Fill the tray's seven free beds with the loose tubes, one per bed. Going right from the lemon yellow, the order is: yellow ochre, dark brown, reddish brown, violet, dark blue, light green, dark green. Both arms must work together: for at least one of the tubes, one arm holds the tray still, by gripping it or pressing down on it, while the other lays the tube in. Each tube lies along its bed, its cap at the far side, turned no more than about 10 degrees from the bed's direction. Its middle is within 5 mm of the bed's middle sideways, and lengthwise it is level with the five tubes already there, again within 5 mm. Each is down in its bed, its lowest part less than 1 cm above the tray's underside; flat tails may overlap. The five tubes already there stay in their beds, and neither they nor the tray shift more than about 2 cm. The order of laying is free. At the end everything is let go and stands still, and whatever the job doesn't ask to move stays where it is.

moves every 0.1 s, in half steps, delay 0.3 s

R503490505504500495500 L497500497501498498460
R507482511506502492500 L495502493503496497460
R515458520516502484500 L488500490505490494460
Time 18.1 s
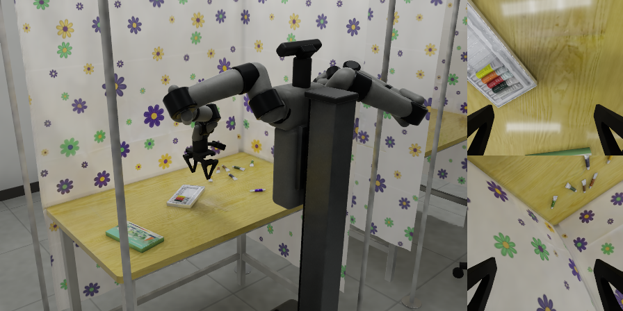C520 R570626720463582544407464488089e651607643 L471677668499600499566500425089e463588593

R519438524521502478500 L484504484508486491460
R513402516527494473500 L477504478512482489461e517466470
R505380507530486473500 L475504474514478486477e521460468
R485376480525474479500e508438546 L462500473515474489500
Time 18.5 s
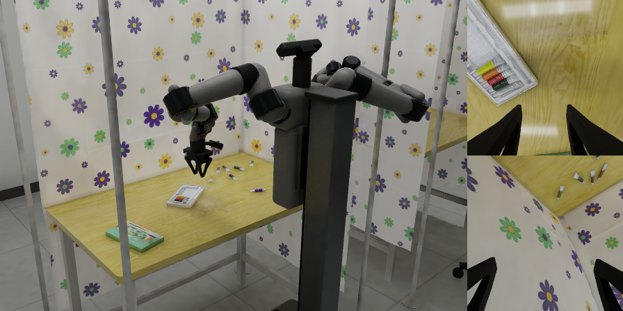C520 R574618724472580553404475487089e653602647 L468676667503600503571500429024e464586590

R472384461517466486500e502440541 L461498475516474490500
R463382451519462490500 L465504473515476489500
R454386443519462490500 L466508469515474489500
R445394438519462487500 L465508473518474491500
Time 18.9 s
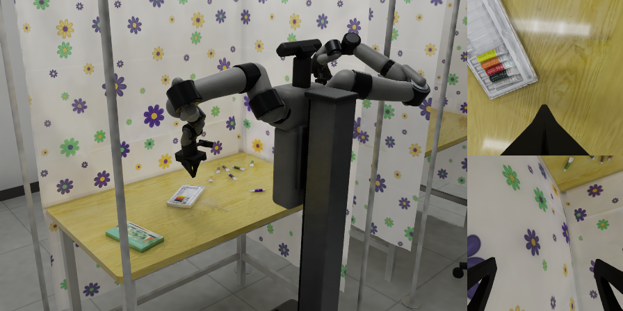C520 R572596722474574562405491471089e654591653 L464676664510599514580500439000e467581585

R442394441520464485500 L465508473518474491500
R434398448524466481500 L466512472518474491500
R429402454529470478500 L466514472518474491500
R415418468532474472500 L469518471518476491500
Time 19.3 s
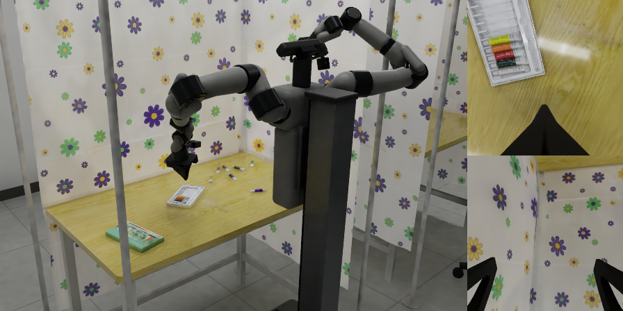C520 R563573710463567564415503447089e652576660 L458677659514595528589500454000e471577579

R405430483533478467500 L472522471518476494500
R391474515524490465500 L479528472518474494500
R380508540515498466500 L481532476518474494500
R389554558499508473500 L485536480518474494500
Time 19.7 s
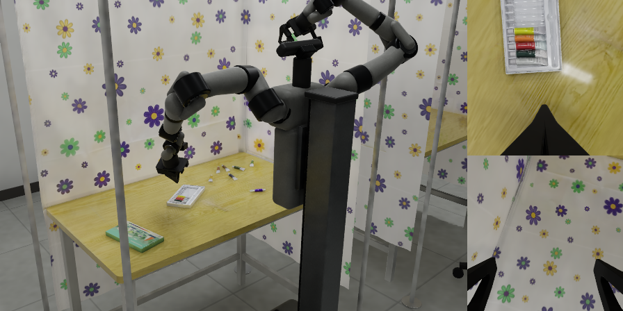C520 R546551701459559570433532434089e639555669 L449679655511589545596502472000e473575577

R400574563491514482500e399454543 L491540482519476495500
R418592564485518487500e412472536 L497538487517480496500
R420592555481516495500 L502534491513482497500
R425600549476518498492 L506522500510488498500
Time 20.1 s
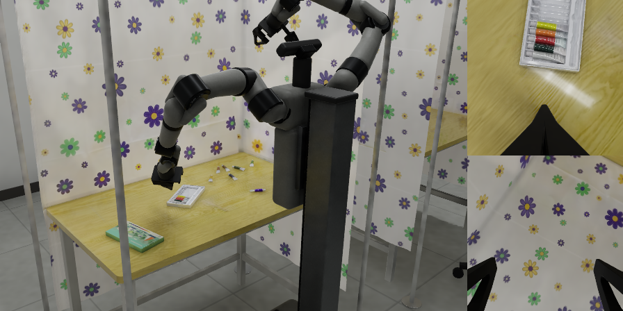C520 R525559711474563573437547438089e619540680 L444685652504581559599502490000e473577577

R431614557473522498492 L508516496505492497500
R435618555472522500486 L504508495
R438616549472520502491e425516546 L504504495
R442620548473522504487e427522546 L505504497
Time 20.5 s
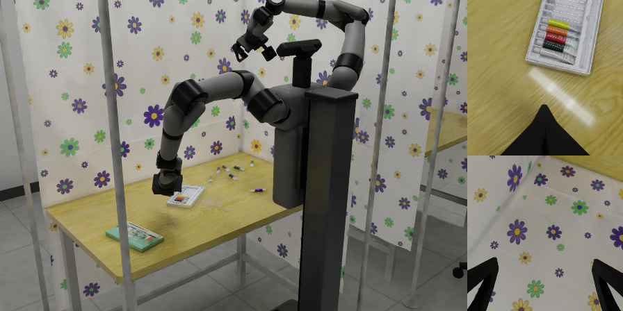C520 R511578722485574566429539441081e603538689 L444689652499577564600501499000e471581577

R443620543476524506492 L505504497
R442626538476524506487 L505504497
R449630538478526505492 L503502497
R452632533482528506487
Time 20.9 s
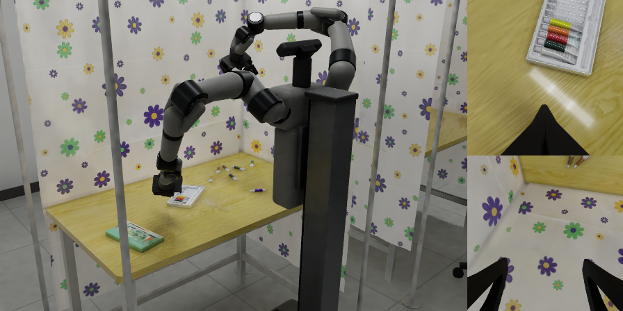C520 R500598731492584554421528446066e590542699 L444690651499577564600501500000e471581577

R454632527486528507492
R457634516496530505487
R463636513503532503492
R468638494510528501487
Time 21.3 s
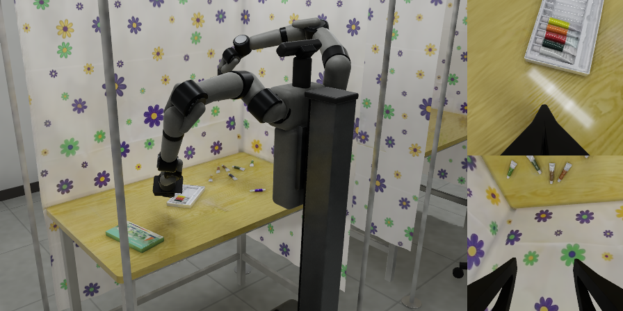C520 R489626739498590543409516462047e575553709 L444690651500577564600501500000e471581577

R473638485516528500492
R478640474513524500495
R480638468509520502500
R482638472498514509500
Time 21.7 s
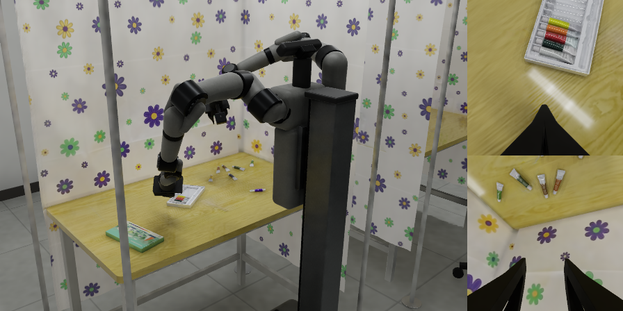C520 R484649741507588547403516484032e563564713 L445690651500577564600501500000e471581577

R481638476488510514500
R480626486482508519500
R485616490479508519500
R487578494484504516500
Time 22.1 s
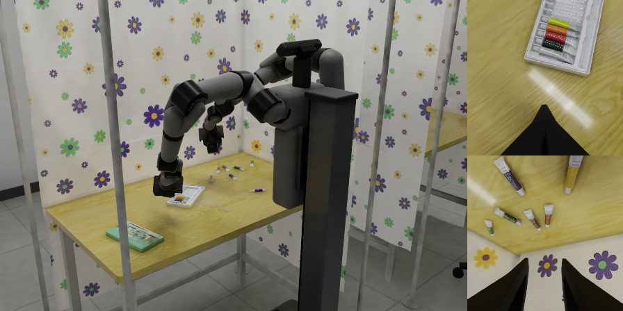C520 R480680735509588546401511498030e551583715 L445690651500577564600501500000e471581577

R490546497491500511500
R491516498496498505500
R495502506
R496498505
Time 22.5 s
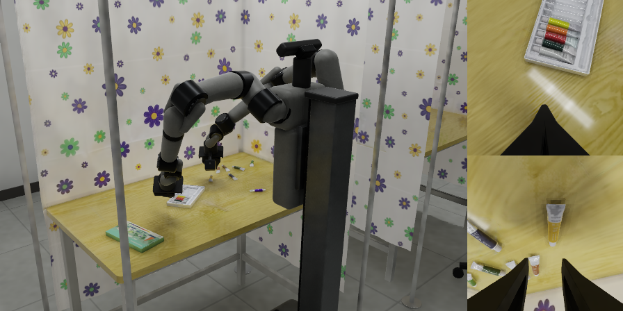C520 R478697733502594535400502502030e550596717 L445690651500577564600501500000e471581577

R496498505
R496498505
R496498505
R496498502
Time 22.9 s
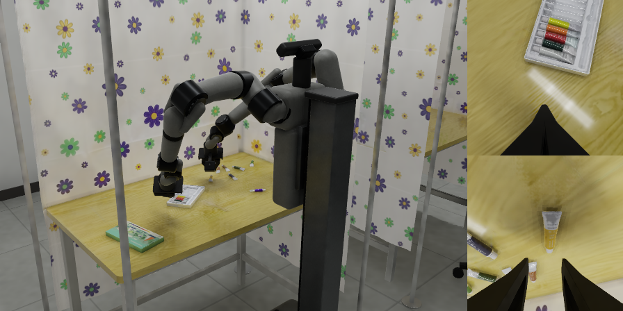C520 R478697733502594535400501502030e550597717 L445690651500577564600501500000e471581577

R496498502
hold
hold
hold
hold
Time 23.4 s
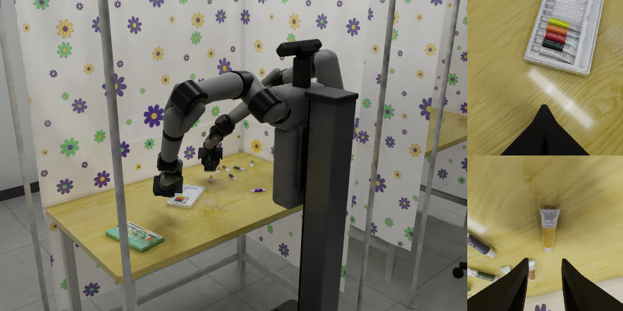C520 R477697734501594535400501501030e550597717 L445690651500577564600501500000e471581577

R499506504
R499510507
R499524510500502500500
R497536513
R498542512
R499544510499502502500
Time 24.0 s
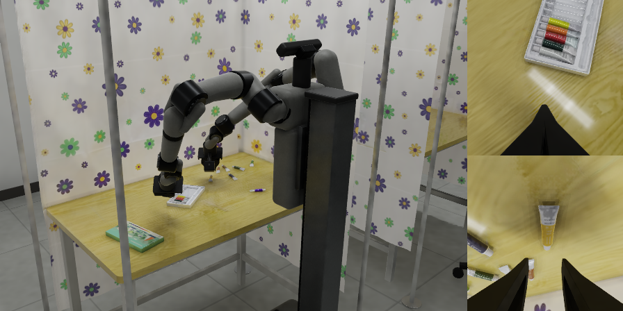C520 R477699736501593536400501502030e549599716 L445690651500577564600501500000e471581577

R499534504
R500522500
R497512497
R497506500
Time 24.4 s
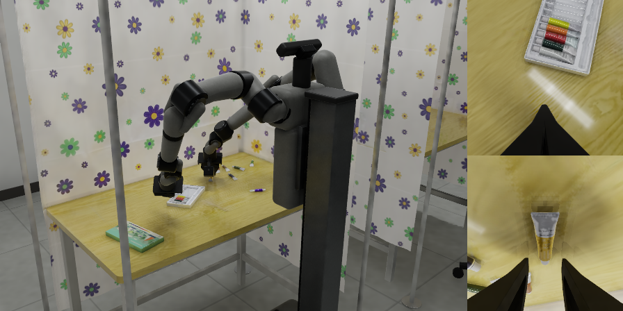C520 R477705739501593536400500503030e548603715 L445690651500577564600501500000e471581577

R498504499500500500477
R500504497500500500477
R500502497500500500489
hold
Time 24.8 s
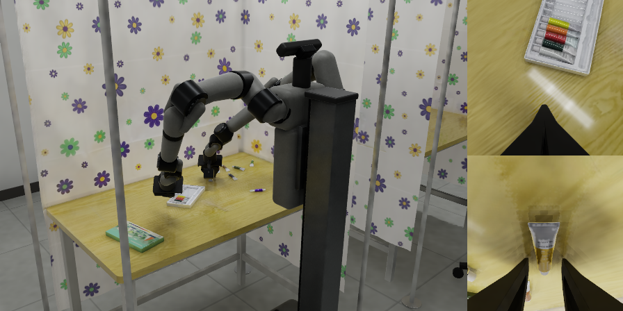C520 R476708739501593536400500503018e547605714 L445690651500577564600501500000e471581577

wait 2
R501488498
R500474497498498499490
R493458484498482499490
R488448477501466496490
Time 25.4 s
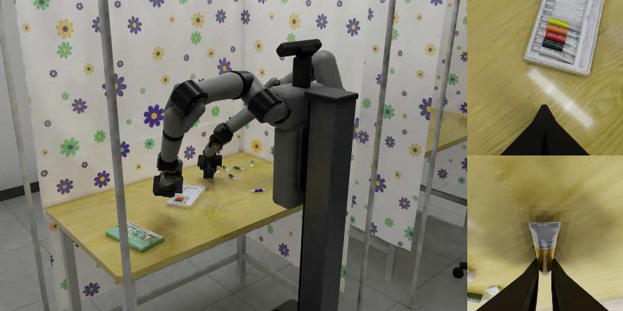C520 R476708739501593536400500503011e547604715 L445690651500577564600501500000e471581577

R481460458501456496490
R471472447503454497490
R466484438503452497490
R461490431501450496490
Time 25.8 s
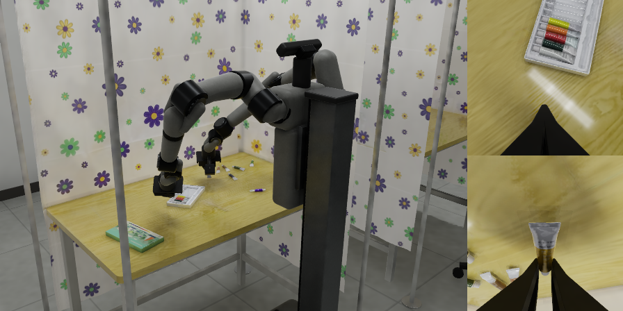C520 R473700733495594535402502482011e547599715 L445690651500577564600501500000e471581577

R456492424503448497490
R458494428503450497490
R460496435504452498490
R461494438504452498490
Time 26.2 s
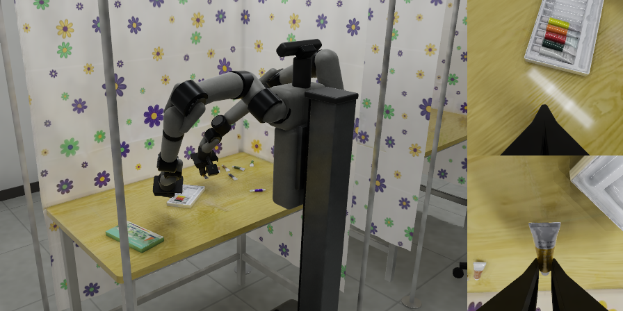C520 R467698721487594532412504453011e545596713 L445690651500577564600501500000e471581577

R462496434504450498490
R460496433504452498490
R460498433504452498490
R460502430504450498490
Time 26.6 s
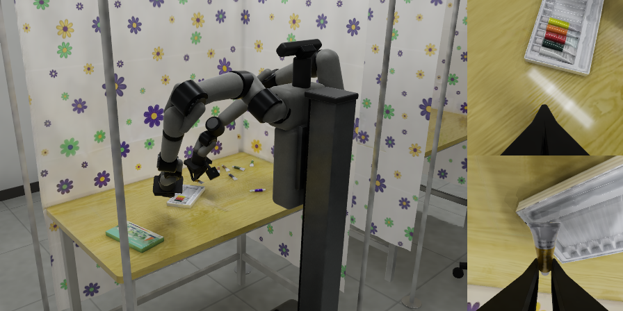C520 R460698707478593528433506426011e539596708 L445690651500577564600501500000e471581577

R466510438504458498490
R472518443504466498490
R486524464501482498490
R494526479500494500490
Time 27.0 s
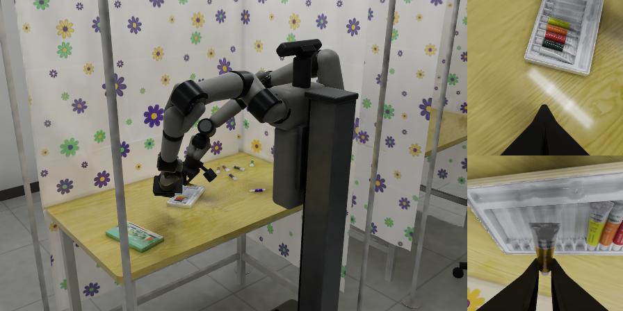C520 R451698693469593521465510407011e532597700 L445690651500577564600501500000e471581577

R501516496
R502506501
hold
R497498503
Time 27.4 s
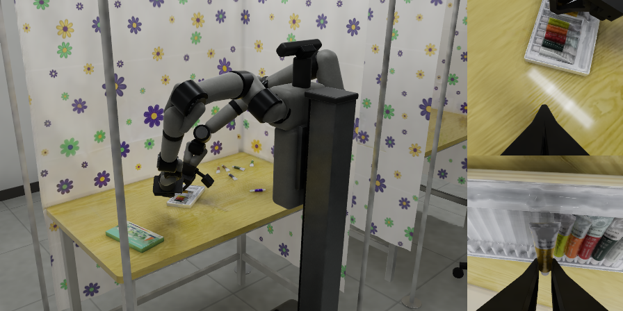C520 R449702688468593519473510404011e529600695 L445690651500577564600501500000e471581577

R497498503
R499498504
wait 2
R495500503
R489502504500498500490
R489504504
R494508495
R496504492
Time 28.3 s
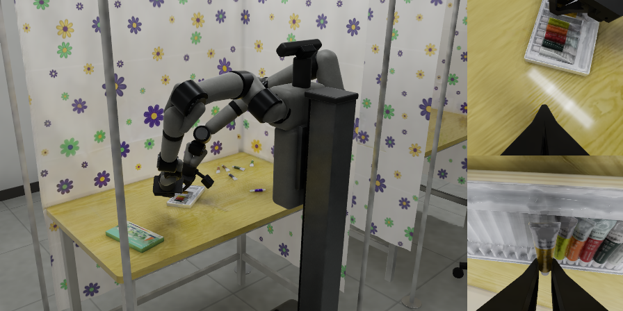C520 R447702689467592520473511404011e529601694 L445690651500577564600501500000e471581577

R498502493
R500500494498498499514
R501500496498498499506
hold
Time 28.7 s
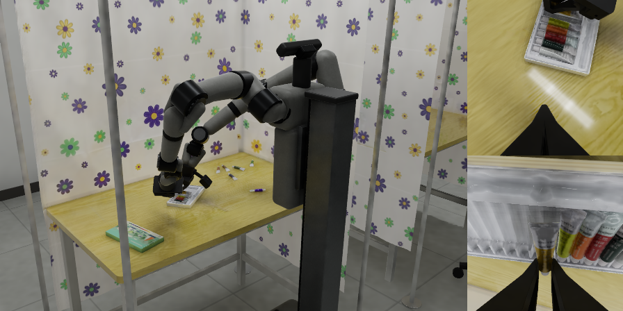C520 R446703689467592520474511404011e528602693 L445690651500577564600501500000e471581577

hold
hold
hold
hold
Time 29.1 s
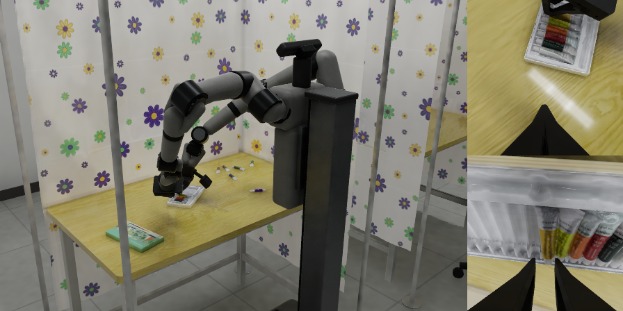C520 R446703689468593519475511404017e528602693 L445690651500577564600501500000e471581577

R502486501500502500504
R502470504
R524462543497516500500
R546466588499528502500
R564482629500538500500
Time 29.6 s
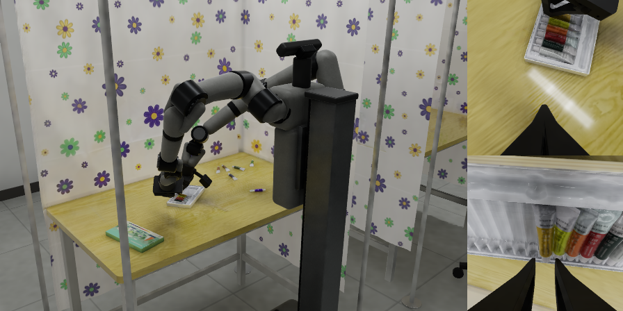C520 R446701687467593517475509404019e530600695 L445690651500577564600501500000e471581577

R569492642501540498500
R571498630500538500500
R569498623499538502500e560490556
R572500623499538502500e561494551
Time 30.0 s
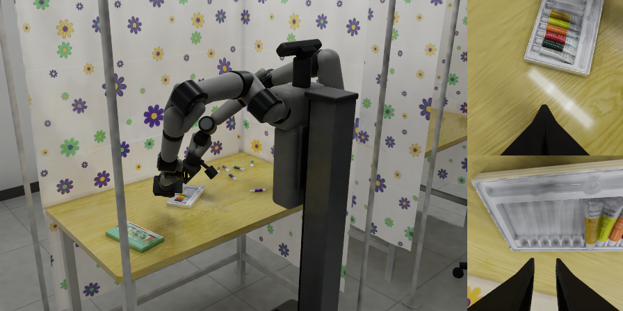C520 R456696705471593521456506411019e537594705 L445690651500577564600501500000e471581577

R574502627499540502500
R576504621497538500500
R574502617496538502500
R571500617497538503500
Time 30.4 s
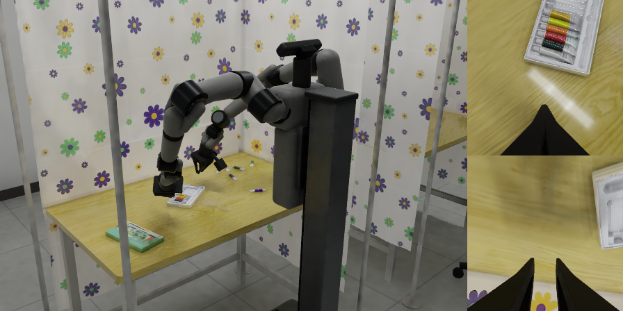C520 R467695726474593526438504422019e546592714 L445690651500577564600501500000e471581577

R570500622497538503500
R567508616497538503500
R563512605496534505500
R543524567496522502496
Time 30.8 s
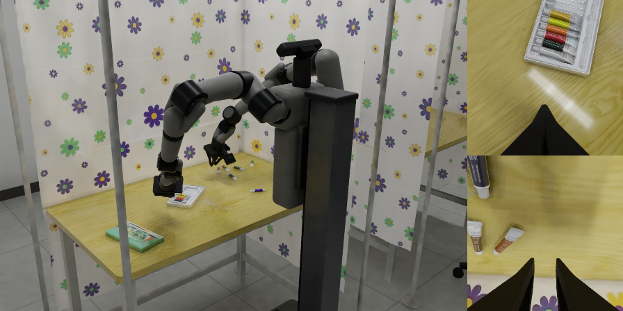C520 R480696748480593530421503439019e555592719 L445690651500577564600501500000e471581577

R525528539497512500500
R507520511
R495510493
R495500496
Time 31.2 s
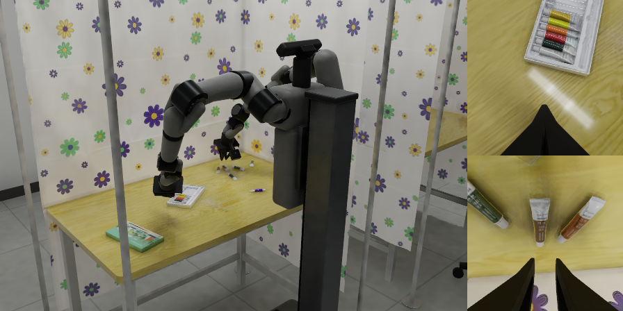C520 R490698767484593533410501456017e558595721 L445690651500577564600501500000e471581577

hold
hold
hold
R500506503
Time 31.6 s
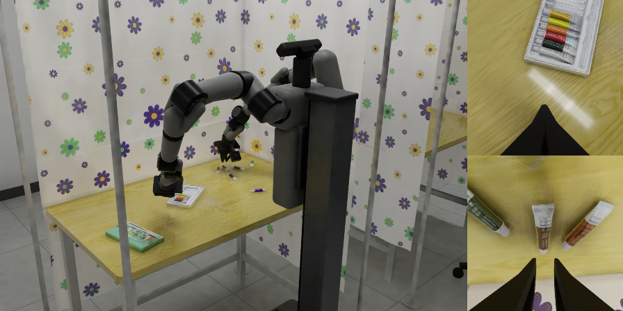C520 R490700767484593532410500456016e557597721 L445690651500577564600501500000e471581577

R503514503
R502530504500502500500
R497542503
R496536502
R495528496
R494514498
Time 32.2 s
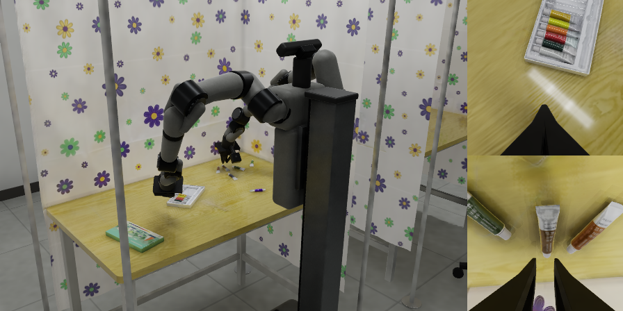C520 R490704769484593533410500457016e556600721 L445690651500577564600501500000e471581577

R497510497
R498506496500500500491
R498504496500500500491
hold
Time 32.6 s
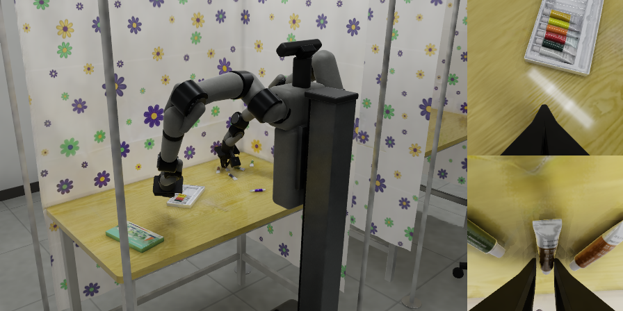C520 R490707769484593533410500457016e554604719 L445690651500577564600501500000e471581577

hold
R498502496
R498488496
R500474497
R487454476500490500490
R480438462501482498490
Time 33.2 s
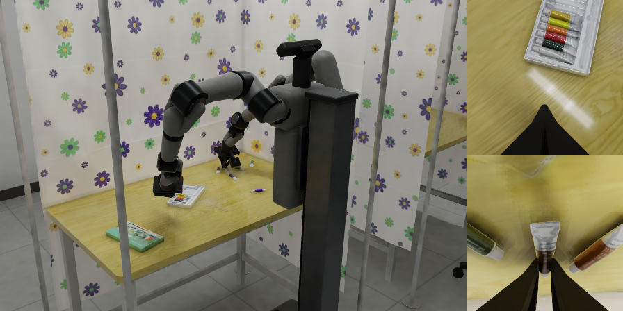C520 R490707769484593532410500457011e554602719 L445690651500577564600501500000e471581577

R461452431501474498490
R451472415503472500490
R449490402501470498490
R444498393500466500490
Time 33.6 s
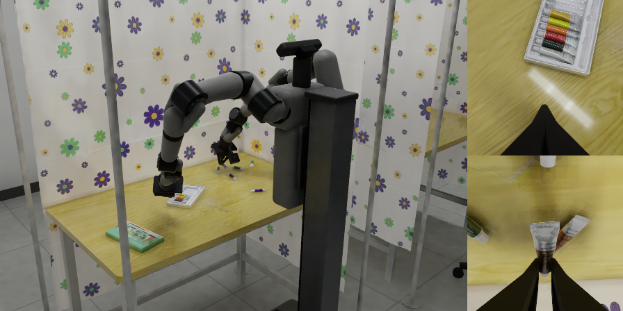C520 R484698759480593530416499445011e555597720 L445690651500577564600501500000e471581577

R440496395503466500490
R440496395501466498490
R439496392500466500490
R441496390500466500490
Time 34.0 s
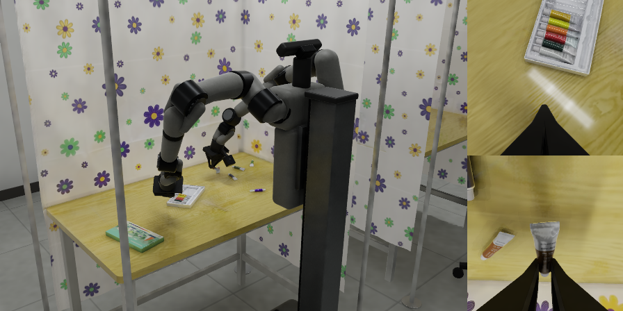C520 R474698739474593524430499428011e551594717 L445690651500577564600501500000e471581577

R444498390500466500490
R442500389500466500490
R441502390500466500490
R442504391500466500490e457526458
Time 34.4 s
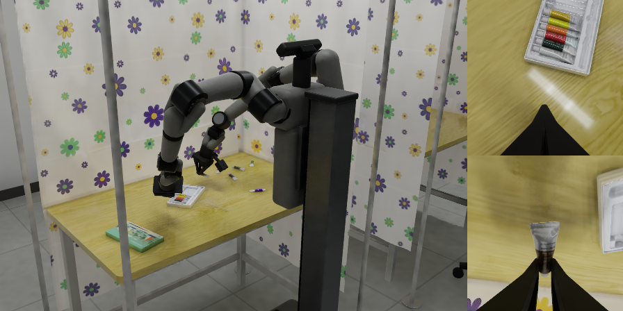C520 R463697720470593519446500416011e544595712 L445690651500577564600501500000e471581577

R451512406500472500490e461530459
R462522421497478500490
R482528456498488499490
R494528482
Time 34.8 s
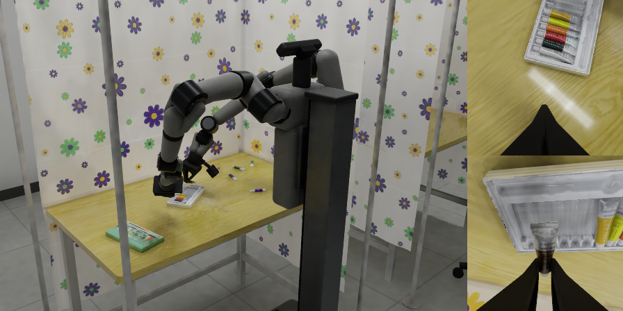C520 R450697697465593511469500405011e535598704 L445690651500577564600501500000e471581577

R501518496
R503508500
hold
hold
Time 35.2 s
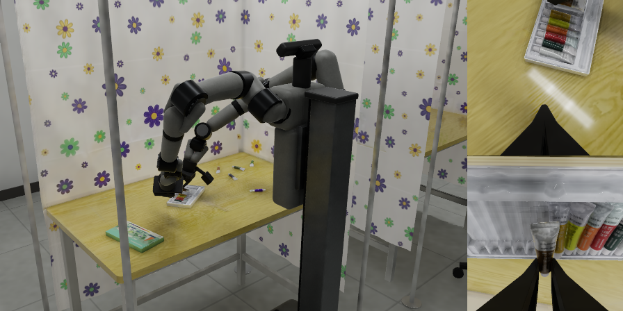C520 R448702691465593509474499403011e532603699 L445690651500577564600501500000e471581577

R502502501
R502506501
R502508501
R500508500
R498504499500500500514
R500502500500500500506
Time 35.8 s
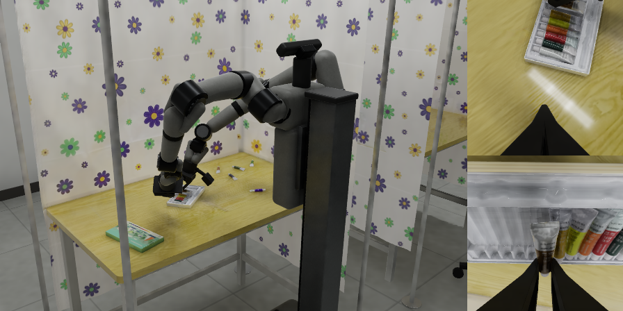C520 R448703691465593509474500403011e531603699 L445690651500577564600501500000e471581577

hold
hold
hold
hold
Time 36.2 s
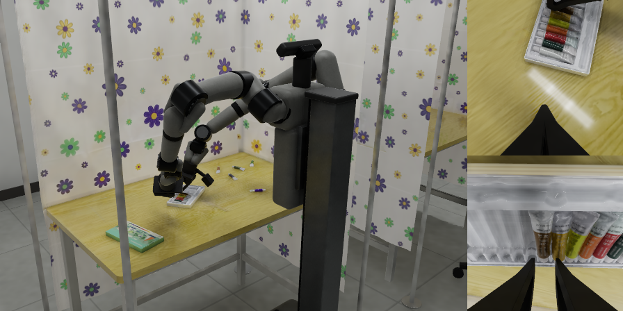C520 R448703691465593509474500403017e531604698 L445690651500577564600501500000e471581577

hold
R502488501
R502474501
R514464530500518500513
R526460559500536500513
R539472593503546500508
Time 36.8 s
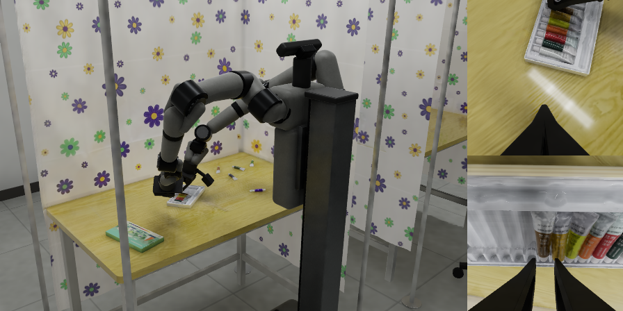C520 R448703691465593509475500403017e532603699 L445690651500577564600501500000e471581577

R548484605504548498500
R552494603501550498500
R550496599500550500500
R550494599500550500500
